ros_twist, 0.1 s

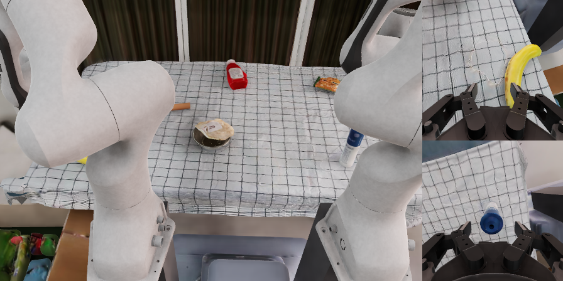R 373 -366 195, 0 1 -100, -96 29 0, 80. L 411 484 73, -15 -44 -89, -96 28 2, 60. Camera -447 65 903, 71 2 -70, 2 -100 0

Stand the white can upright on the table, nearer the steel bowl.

right_twist: {linear: {x: 0.002, y: 0.001, z: -0.028}, angular: {x: 0.00, y: 0.00, z: 0.00}}
right_gripper: {position: 0.080}
left_twist: {linear: {x: 0.126, y: -0.070, z: 0.014}, angular: {x: 0.15, y: -0.05, z: 0.30}}
left_gripper: {position: 0.060}
